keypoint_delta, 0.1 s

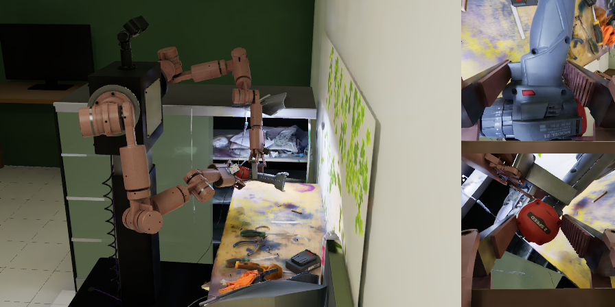R 45 748 1822, 53 30 80, 48 67 -57, 58. L 106 773 1838, 2 86 -52, -37 -47 -80, 63. Camera 931, 0 34 94, 100 0 0

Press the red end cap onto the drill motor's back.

R501501503507512490490488510 L498499497508510518490490482
